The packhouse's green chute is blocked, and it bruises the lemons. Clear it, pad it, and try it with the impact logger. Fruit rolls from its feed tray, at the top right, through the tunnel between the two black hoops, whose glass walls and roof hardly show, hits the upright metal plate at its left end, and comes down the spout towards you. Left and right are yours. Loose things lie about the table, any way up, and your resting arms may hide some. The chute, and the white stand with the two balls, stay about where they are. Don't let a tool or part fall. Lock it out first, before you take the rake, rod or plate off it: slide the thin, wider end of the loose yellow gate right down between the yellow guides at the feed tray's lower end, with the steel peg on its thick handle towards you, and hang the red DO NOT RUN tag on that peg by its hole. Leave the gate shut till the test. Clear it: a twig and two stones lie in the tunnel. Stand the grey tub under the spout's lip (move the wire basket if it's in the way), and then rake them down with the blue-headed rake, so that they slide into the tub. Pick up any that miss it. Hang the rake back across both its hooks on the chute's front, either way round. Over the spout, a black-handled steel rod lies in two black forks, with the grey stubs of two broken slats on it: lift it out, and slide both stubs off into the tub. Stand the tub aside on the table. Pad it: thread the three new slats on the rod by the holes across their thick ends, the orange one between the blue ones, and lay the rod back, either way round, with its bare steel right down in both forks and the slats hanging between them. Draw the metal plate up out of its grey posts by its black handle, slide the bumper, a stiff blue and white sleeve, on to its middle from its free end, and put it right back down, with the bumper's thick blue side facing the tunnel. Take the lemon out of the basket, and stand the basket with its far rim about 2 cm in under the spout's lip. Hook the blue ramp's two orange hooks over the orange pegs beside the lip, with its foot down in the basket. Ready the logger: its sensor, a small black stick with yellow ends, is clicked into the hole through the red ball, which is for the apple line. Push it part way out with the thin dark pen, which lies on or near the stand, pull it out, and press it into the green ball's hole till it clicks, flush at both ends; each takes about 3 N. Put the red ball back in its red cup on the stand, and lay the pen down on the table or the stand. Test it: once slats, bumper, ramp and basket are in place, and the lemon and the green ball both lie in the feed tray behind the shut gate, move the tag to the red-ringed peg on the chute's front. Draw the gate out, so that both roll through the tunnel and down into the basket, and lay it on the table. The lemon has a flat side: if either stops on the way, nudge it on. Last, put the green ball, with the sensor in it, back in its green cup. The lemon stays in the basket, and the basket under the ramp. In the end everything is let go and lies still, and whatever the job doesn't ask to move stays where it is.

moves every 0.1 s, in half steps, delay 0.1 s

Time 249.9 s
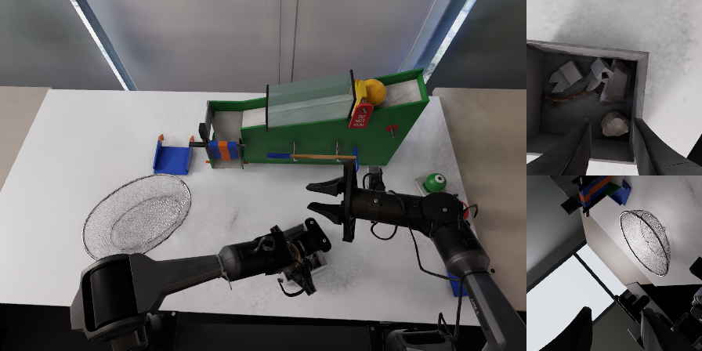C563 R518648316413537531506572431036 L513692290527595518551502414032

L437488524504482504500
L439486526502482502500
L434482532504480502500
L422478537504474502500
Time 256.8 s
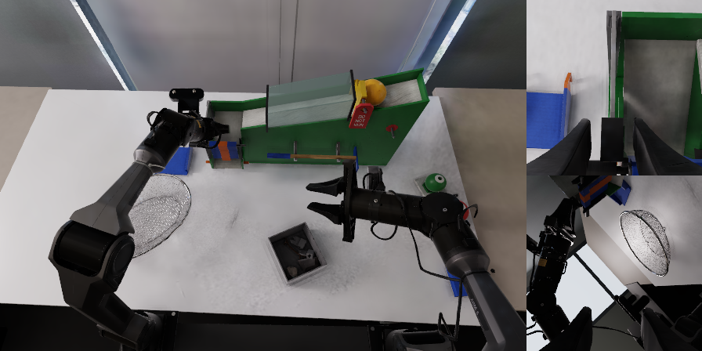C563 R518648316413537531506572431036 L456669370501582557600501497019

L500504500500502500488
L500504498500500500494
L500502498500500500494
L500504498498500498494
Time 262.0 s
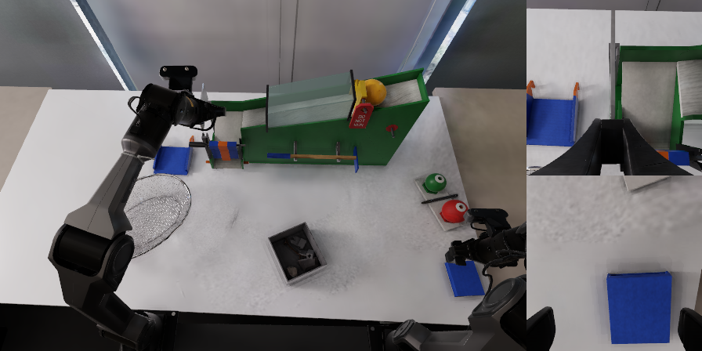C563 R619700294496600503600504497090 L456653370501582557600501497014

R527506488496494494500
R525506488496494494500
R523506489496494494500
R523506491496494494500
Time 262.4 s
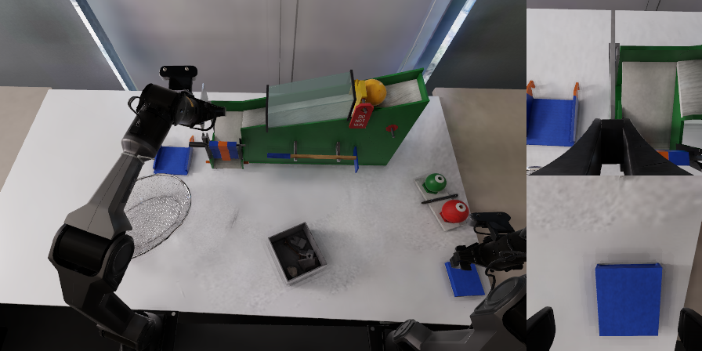C563 R621700292498600501600502500090 L456653370501582557600501497014

R520506495496496496500
R516506497
R512504501
R512502501
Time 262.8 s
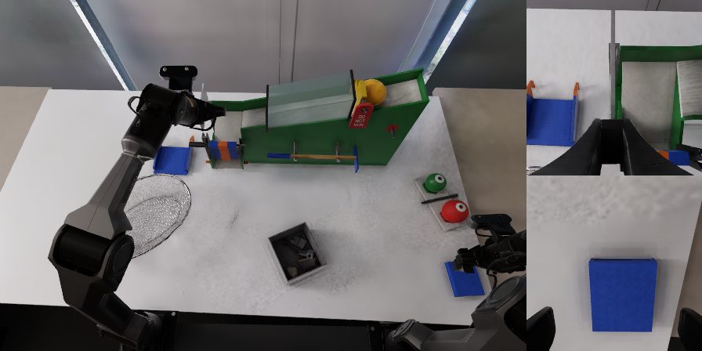C563 R622701291498600499600502501090 L456653370501582557600501497014

R512502501
R510502501
R508502502
R506502502
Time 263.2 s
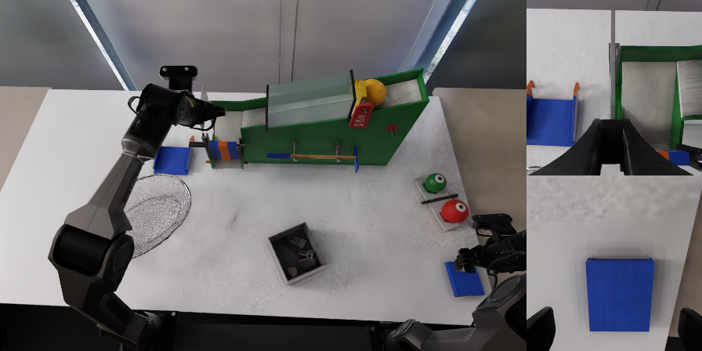C563 R623701291499600499600501502090 L456653370501582557600501497014

R504502502
hold
hold
hold
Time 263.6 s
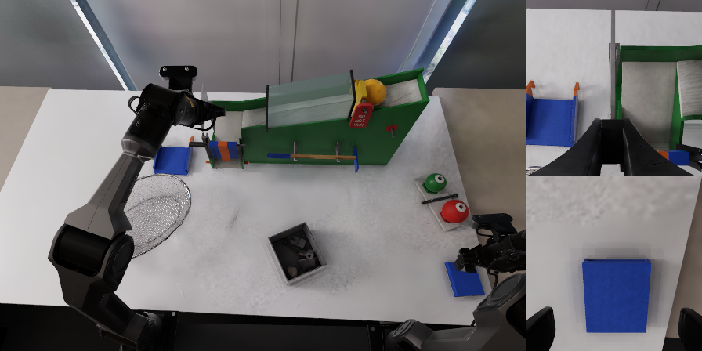C563 R624701291499600499600501502090 L456653370501582557600501497014

hold
R498530502
R498552504500498498500
R496556502
R492554500
R492548500
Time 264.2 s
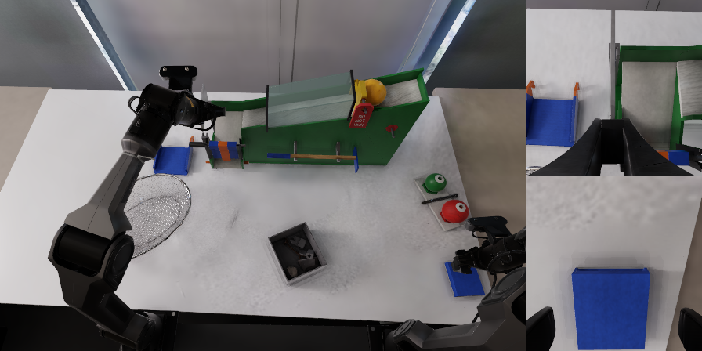C563 R625708292501600499600499502090 L456653370501582557600501497014

R490544501
R490538501
R490528499
R488524499
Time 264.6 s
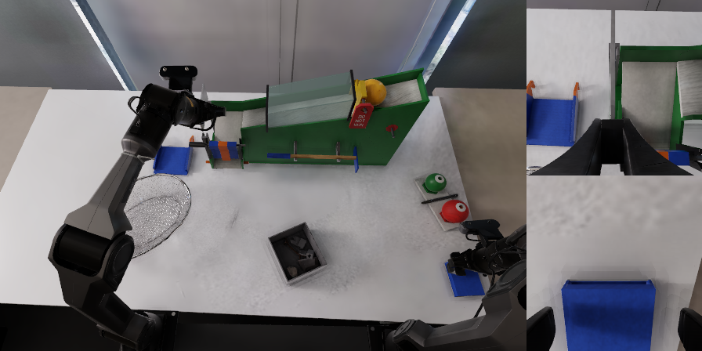C563 R625715292501600500600499502090 L456653370501582557600501497014

R488522497
R488524497
R488524497
R488522497
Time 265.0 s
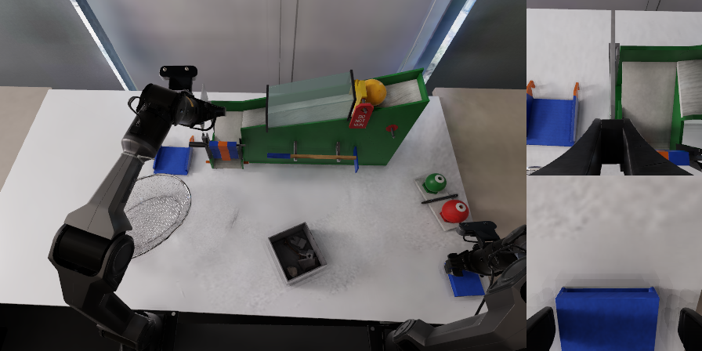C563 R625717292501600499600499502090 L456653370501582557600501497014

R488518497
R486512497
R486508497
R486506497
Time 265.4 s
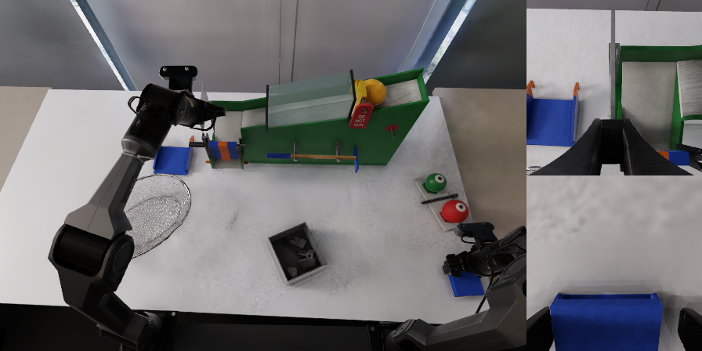C563 R625719292501600500600499502090 L456653370501582557600501497014

R486506497
R486506497496500504469
R490504497498500504469
R494502498498500502483
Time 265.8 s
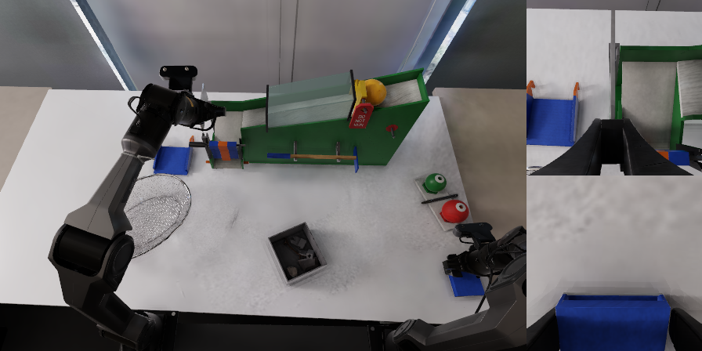C563 R624719292501600499600499503070 L456653370501582557600501497014

R496502498498500502490
R496502498498500502490
R496500498500500502490
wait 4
R498482498 L517492477498506492490
R500464498 L533482452495512484490
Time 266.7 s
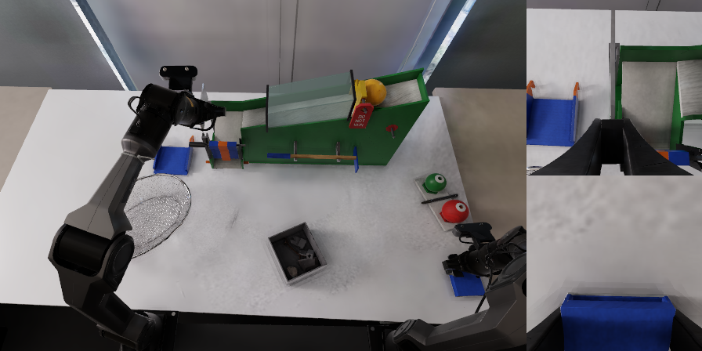C563 R624719292500600499600500503070 L456653370501582557600501497014

R500448498500502500490 L546476435493516480490
R506448504 L543480445493514482490
R497444520508504496490 L545482443491514483490
R484440531512508495490 L546482437489514481490
